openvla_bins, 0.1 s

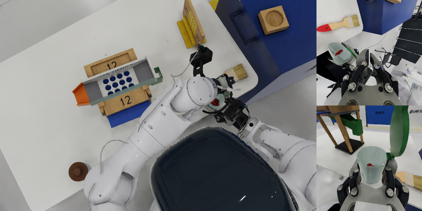R 191 -23 1218, -76 -62 22, 65 -74 16, 63. L 230 -76 1101, 63 -21 75, 69 -30 -66, 0. Camera 1314, 0 -19 -98

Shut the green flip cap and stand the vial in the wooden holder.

128 127 127 128 128 128 49 124 130 130 127 127 127 0
